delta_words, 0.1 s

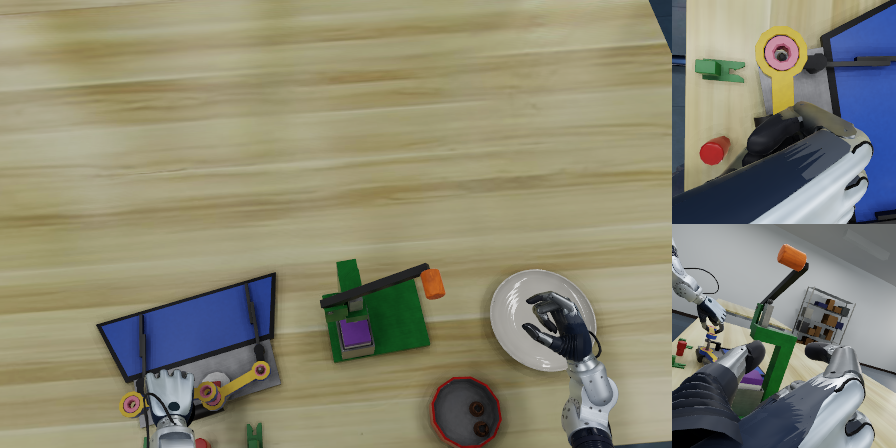R 271 809 231, -95 -27 13, 22 -33 92, 28, tips 12 74 136, 13 115 135, -1 78 86, -15 79 84, -29 84 78. L -281 932 132, -28 96 3, -13 -6 99, 15, tips -4 85 130, -7 114 131, 4 82 83, 18 84 81, 32 88 73. Camera 1030, -2 90 43, 100 2 0

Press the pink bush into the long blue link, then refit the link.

R right 0 tipaway 0 open 2t500500500i500499500 L left 2 tipleft 1 close 15t500500500i500499500
